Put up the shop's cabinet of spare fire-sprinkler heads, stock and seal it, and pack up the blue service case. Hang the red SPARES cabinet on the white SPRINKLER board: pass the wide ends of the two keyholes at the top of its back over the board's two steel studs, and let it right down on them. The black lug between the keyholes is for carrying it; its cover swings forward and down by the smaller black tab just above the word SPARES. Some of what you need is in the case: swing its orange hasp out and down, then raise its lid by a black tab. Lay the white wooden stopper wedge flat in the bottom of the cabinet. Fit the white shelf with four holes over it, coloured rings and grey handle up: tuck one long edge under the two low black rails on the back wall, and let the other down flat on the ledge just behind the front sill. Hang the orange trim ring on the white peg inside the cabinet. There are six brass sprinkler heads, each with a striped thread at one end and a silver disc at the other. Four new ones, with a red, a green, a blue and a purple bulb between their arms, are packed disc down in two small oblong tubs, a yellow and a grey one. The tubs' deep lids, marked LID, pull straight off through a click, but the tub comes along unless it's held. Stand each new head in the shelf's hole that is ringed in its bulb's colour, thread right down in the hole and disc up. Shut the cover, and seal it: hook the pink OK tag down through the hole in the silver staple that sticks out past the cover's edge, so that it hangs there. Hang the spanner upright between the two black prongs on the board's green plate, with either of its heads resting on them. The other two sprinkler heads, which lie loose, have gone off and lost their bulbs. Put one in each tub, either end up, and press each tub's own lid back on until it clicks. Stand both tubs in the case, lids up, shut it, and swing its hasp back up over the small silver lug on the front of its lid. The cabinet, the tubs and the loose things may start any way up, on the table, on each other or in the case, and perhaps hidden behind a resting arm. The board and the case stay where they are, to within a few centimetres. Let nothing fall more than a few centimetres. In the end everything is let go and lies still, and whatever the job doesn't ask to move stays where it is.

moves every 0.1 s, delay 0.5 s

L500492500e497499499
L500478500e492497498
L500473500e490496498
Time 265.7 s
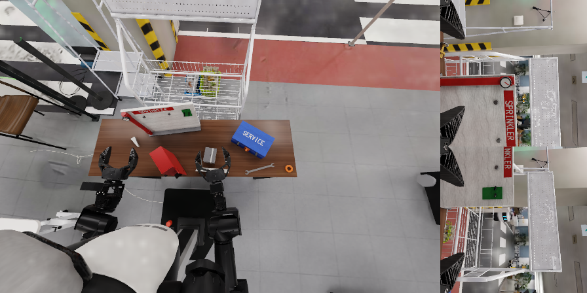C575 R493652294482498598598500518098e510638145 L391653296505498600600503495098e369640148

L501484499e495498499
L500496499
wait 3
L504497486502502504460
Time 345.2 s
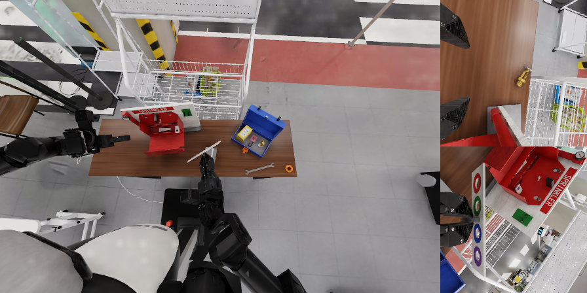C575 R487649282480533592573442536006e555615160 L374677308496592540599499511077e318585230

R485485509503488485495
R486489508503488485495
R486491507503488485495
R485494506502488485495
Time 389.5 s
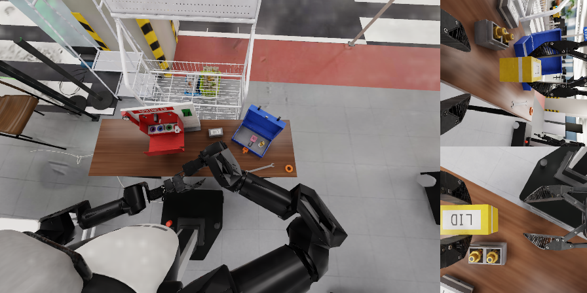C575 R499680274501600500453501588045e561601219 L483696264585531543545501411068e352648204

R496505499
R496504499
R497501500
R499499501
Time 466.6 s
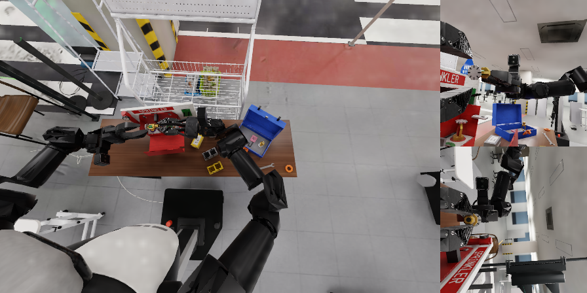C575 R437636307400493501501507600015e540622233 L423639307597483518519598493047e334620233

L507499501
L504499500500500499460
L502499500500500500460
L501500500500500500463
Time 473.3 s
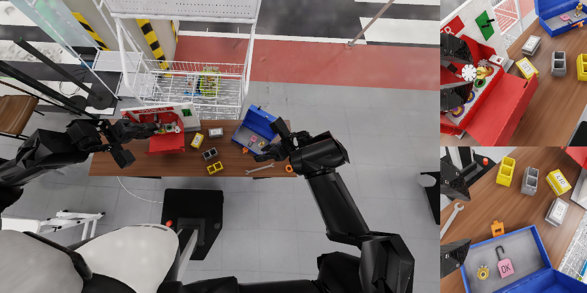C575 R553672284459591507573528562062e570585204 L431650308535586538426550455027e335609242

R532511492493505490500 L502513514497496512490
R517506496496503495500 L499508509499497507490
R517507496496503495500e497509506 L499508510499497507490
R528509494494504492500e496512509 L499512512498496510490
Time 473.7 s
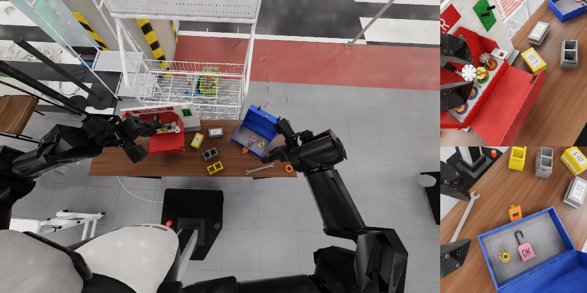C575 R564676282469595502579524556062e569586207 L432654312522591536422538450027e343609249

R530513491493505491500 L502513514498496512490e528484518
R517508494496503495500 L499508509498497507490e515483513
R517507495496503495500 L497501506500499503490
R528509494494504492500 L496500504
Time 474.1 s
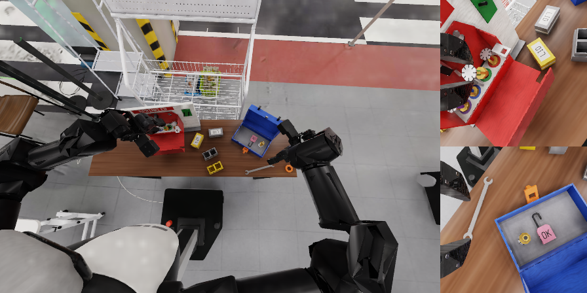C575 R575679280481598496585518550062e568589210 L433658316508594534420526446027e352607255

R528511492493505492500 L498500502
R518506495496503495500 L498500502
R515505497497503495500 L498500502e497488503
R516505497497503495500 Le497486503
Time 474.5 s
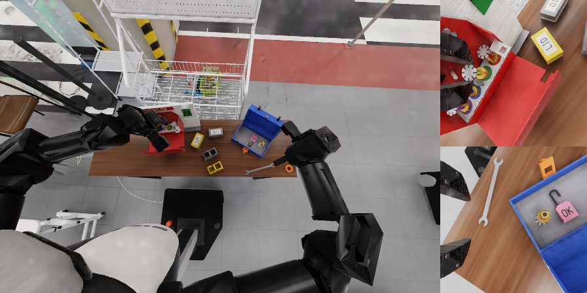C575 R585682277491599490589513544062e566592214 L434662319498595531420517443027e359604259

R513505496497502496500 L498498502
R512504497497502496500
R509503498498501497500 L500501498
R506503499498501498500
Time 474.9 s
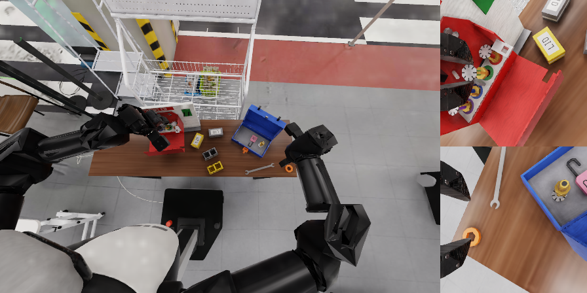C575 R595685274501599483592506538062e563595218 L434662319498595531420517442027e359602260

R507502498 Le498488503
R505502499499501499500 Le499488503
R507502498499501498500 L499499502
R505502499498501498500
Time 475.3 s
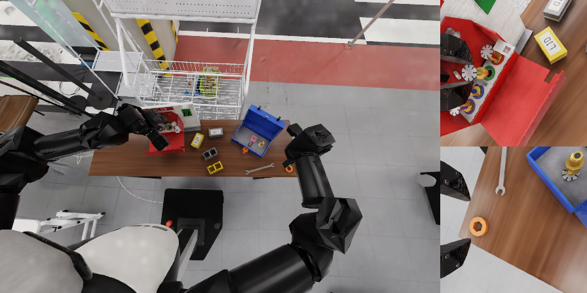C575 R600687273505598479593503536062e562597221 L433662319497595531420516443027e359600260

R503501500
hold
hold
hold
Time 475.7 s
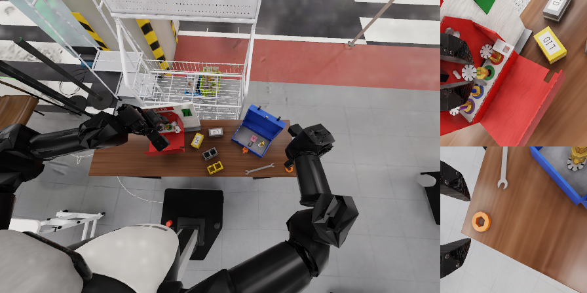C575 R603688272507597477594501534062e561597223 L433661319497595532420517443027e358598261

hold
hold
hold
L499504502501499500490
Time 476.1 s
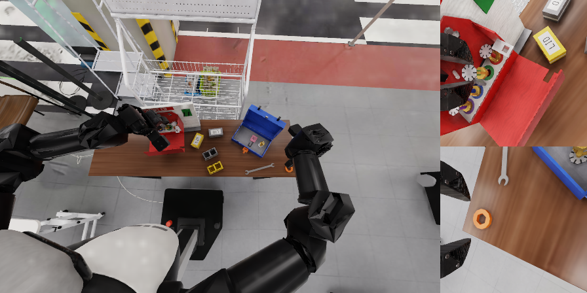C575 R604689272509597476594500534062e560598224 L433662319497595531420517443027e358598261

L499508504
L499507501501500500490
L500506500
L501506499
L500507500e501496501
L500507500e501496502
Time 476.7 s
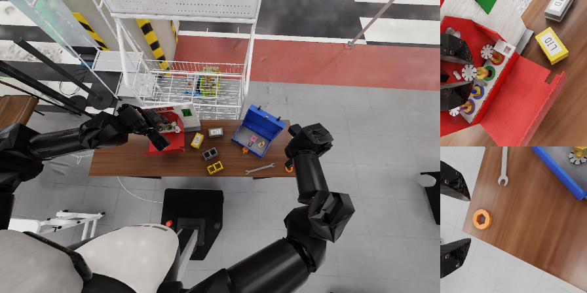C575 R604689272508597476594500534062e560598224 L433663320497595533421517442027e358598261

L500505502
L501507501
L501507500
L500505500
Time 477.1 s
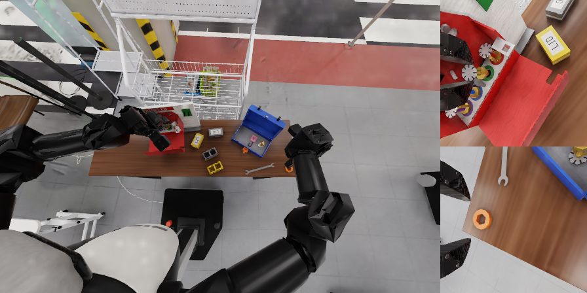C575 R604689272508597476594500534062e560598224 L433665320497594533420518442027e359598261

hold
hold
hold
L500501500500500500514
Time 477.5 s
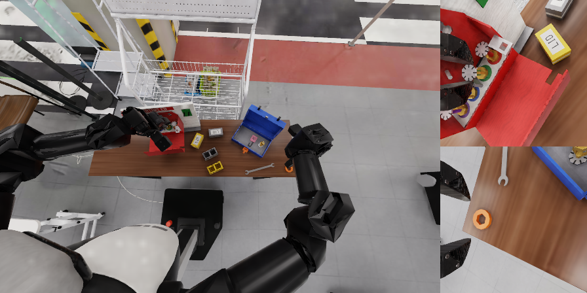C575 R604689272508597476594500534062e560598224 L433667321497594533420518442027e359598261

L500500500500500500505
hold
hold
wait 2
L500489496
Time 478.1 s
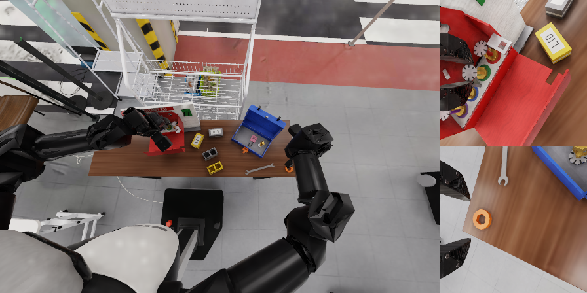C575 R604689272508597476594500534062e560598224 L433668321497594533420518442032e359598261

L499478493
L499472491
L499472489
L500483493e496486501
L501494499e499490502
L498499501
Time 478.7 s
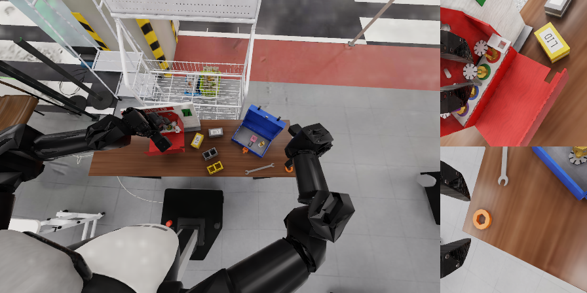C575 R604689272508597476594500534062e560598224 L433664319497594533420517442031e358597261

hold
hold
hold
hold
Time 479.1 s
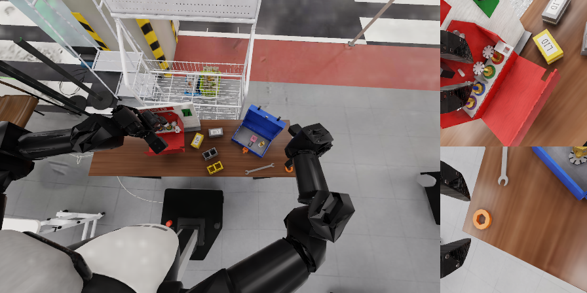C575 R604689272508597476594500534062e559598225 L433657317497594533420518442031e357593261

hold
R501510498500508500500
R501519496501515500500
R500514497500511500500
R501512495500508500500
R501513497500508500500
R501514496500508500500
R501511498500506500500
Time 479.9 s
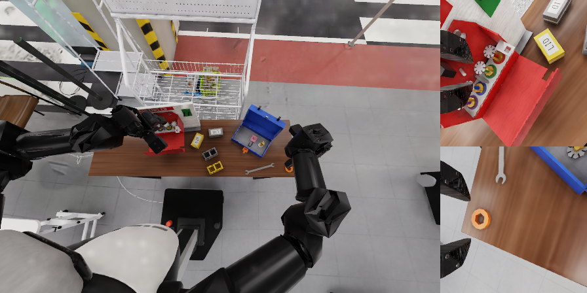C575 R604692272506597476597500524062e557600228 L433657317497594533420518442031e357592261

R501505498500504500500
R500504498e497502502
R501506498
R501508498
